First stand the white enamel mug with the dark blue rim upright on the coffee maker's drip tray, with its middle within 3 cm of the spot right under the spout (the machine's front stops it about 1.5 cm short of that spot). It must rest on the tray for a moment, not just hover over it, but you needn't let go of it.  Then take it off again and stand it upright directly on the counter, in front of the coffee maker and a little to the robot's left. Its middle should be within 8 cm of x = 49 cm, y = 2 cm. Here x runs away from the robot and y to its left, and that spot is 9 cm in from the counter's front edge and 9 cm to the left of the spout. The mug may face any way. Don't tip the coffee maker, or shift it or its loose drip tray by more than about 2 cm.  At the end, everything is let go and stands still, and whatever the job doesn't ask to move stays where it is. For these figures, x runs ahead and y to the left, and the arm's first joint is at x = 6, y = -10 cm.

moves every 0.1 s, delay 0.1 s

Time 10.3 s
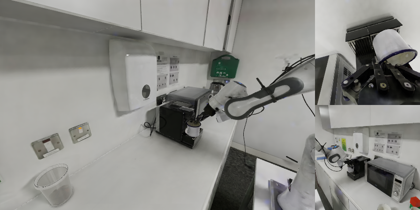C521 R565606423453583531425482436010e673510332

R496503501502499503490
R496502501
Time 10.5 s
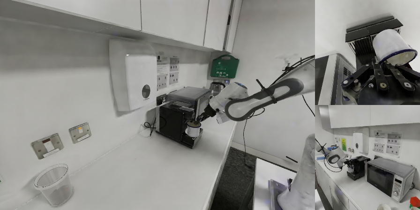C521 R565606423452582532425481436010e673510333

R496502501
R496502501
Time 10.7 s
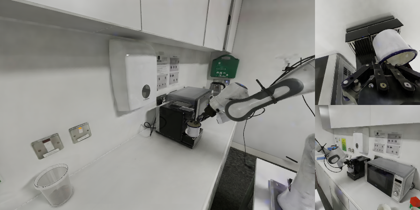C521 R565606423452582532425481436010e673510333

R496502501
R496502501
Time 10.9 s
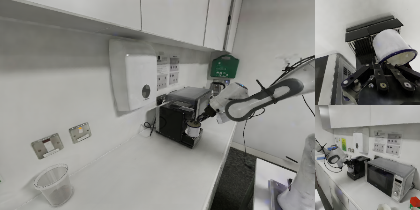C521 R565606423452581532426481436010e673510333

R496502501
R497502501
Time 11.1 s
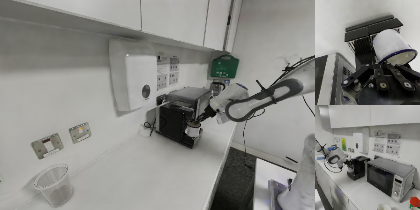C521 R565606423451581532426481435010e673510333

R498502501
hold
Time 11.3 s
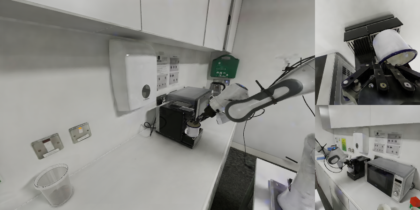C521 R564606423451581533426481435010e673510334

hold
hold
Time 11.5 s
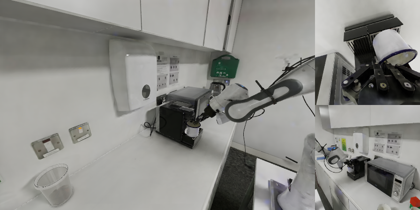C521 R564606423451581533426481435010e673510334

hold
hold
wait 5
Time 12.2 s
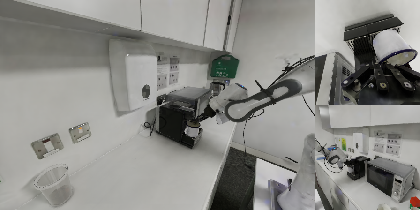C521 R564606423451581533426481435010e673510334

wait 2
R501497499
R501492499
R501492499
R501492499
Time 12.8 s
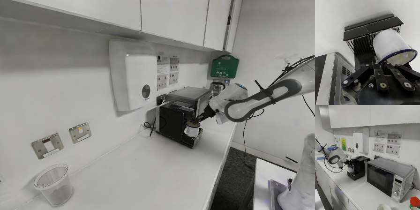C521 R564606423451581532426481435010e673510334

R501492499
R501492499
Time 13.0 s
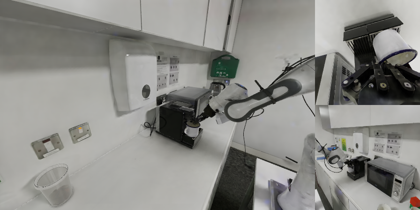C521 R564606423451581532426481435010e673510334

R501492500
R501492500
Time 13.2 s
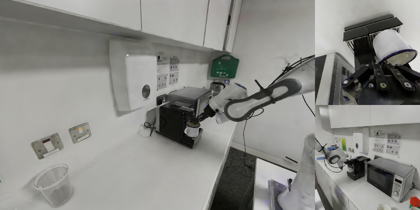C521 R564606423451581532426481435010e673510334

R501492500
R501493500
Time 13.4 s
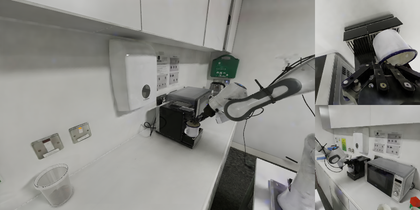C521 R564605423451582532426481435010e673510334

R501494500
R501497499
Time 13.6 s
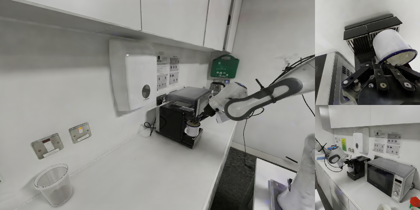C521 R564604423451581532426481435010e673510333

hold
hold
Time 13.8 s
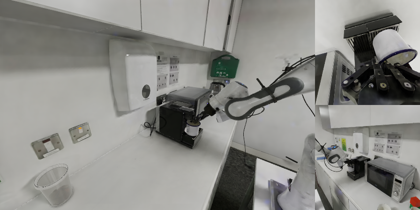C521 R564603423451581532426481435010e674510333

R501502499
R501502499
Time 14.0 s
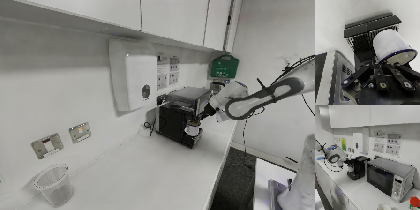C521 R564603423451581532426481435010e674510333

R501502499
R501502499
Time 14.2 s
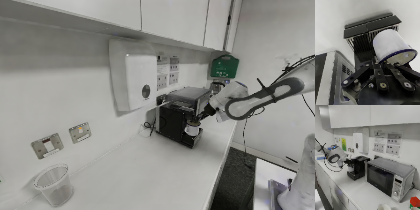C521 R564604423451581532426481435010e674510333

R501502499
hold
hold
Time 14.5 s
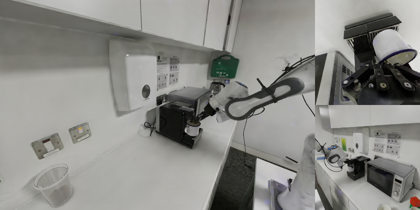C521 R564604423451581532426481435010e674510333

hold
hold
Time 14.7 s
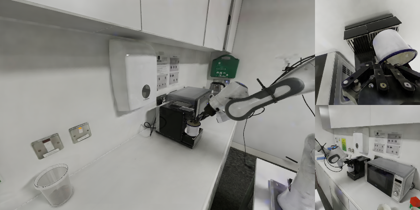C521 R564604423451581532426481435010e674510333

hold
R501499499499500497490
R503498498497500495490
R504497497494500493490
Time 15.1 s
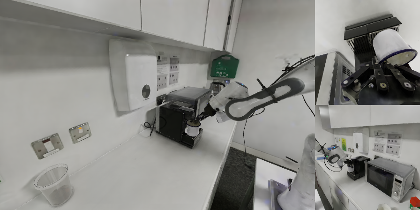C521 R565605422453582531426482435010e674510332

R503494499493500492490
R501493500493500492490
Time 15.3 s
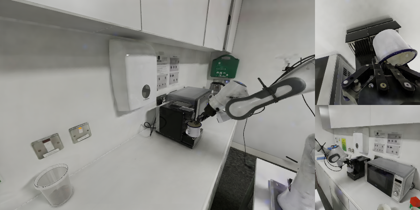C521 R566605421456585528425483436010e674510332

R499494501494500492490
R498495501494500492490
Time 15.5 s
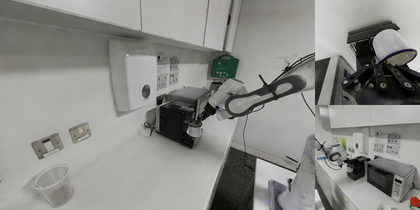C521 R567604421460588526424484437010e674510332

R498497502494500493490
R497498503495500494490
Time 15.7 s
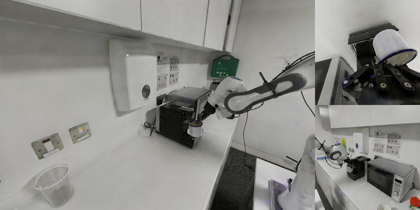C521 R567603420463590523424485437010e674510331

R496499503495500494490
R496500503495500494490
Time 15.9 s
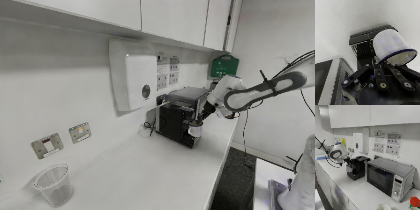C521 R568603420465591521423485437010e674510331

R496500503495500494490
R498501501496500495490
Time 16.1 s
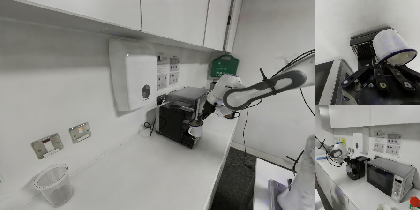C521 R569603419468593519423486438010e674510332

R501501499497500497490
R504501496
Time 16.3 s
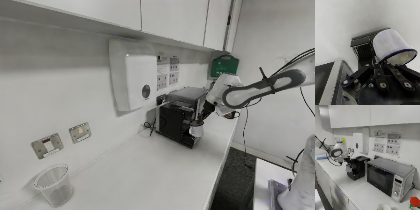C521 R569603419469593518423487438010e673510332

R507500493
R514499487
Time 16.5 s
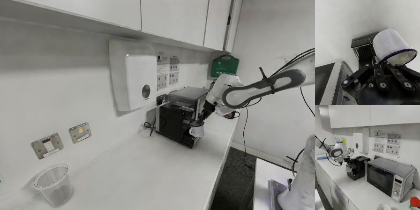C521 R570603419470594517422487438010e674510332

R522499480501500501490
R527500469503500503490
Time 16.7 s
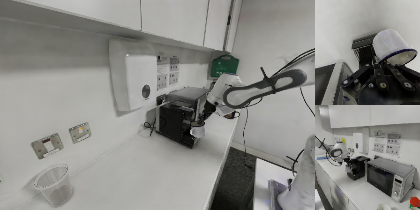C521 R572603417470594517422487438010e676511330

R530501460505500506490
R517506451508500510490
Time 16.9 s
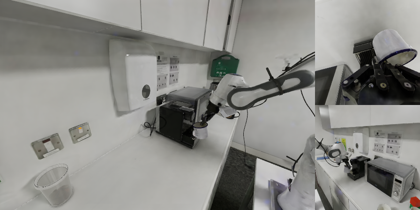C521 R576604413469593518422487438010e680512326

R506510445510500512490
R492518441510499513490
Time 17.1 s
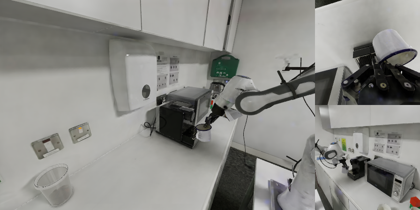C521 R577605406465591523423486438010e686513320

R483523439510499514490
R481532449508499513490
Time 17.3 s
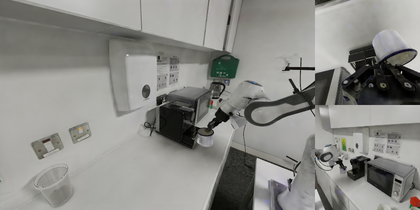C521 R575608397460587528424486436010e689515316

R483538459506500511490
R489539475503500508490
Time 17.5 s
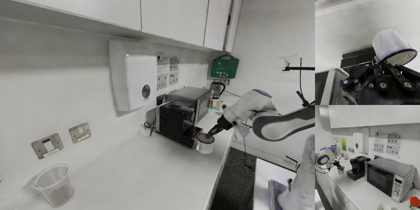C521 R573614389455584532425485435010e689515314

R492538487501501506490
R493530498500501504490
